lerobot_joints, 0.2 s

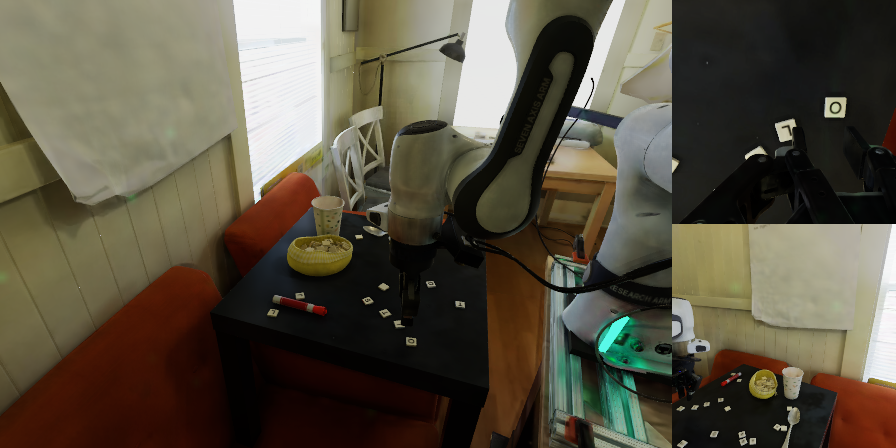R joints 18 5 5 -161 2 165 2, 330 140 55, -4 0 -100, -34 94 1, 34. Camera 206 666 520, 41 -78 -47, -88 -47 1
{"j1.pos": 18.1, "j2.pos": 4.9, "j3.pos": 4.7, "j4.pos": -161.4, "j5.pos": 1.5, "j6.pos": 164.9, "j7.pos": 1.9, "grip.pos": 39}

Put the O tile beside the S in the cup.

{"j1.pos": 20.5, "j2.pos": 5.8, "j3.pos": 4.3, "j4.pos": -164.2, "j5.pos": -1.7, "j6.pos": 170.3, "j7.pos": 7.6, "grip.pos": 39}
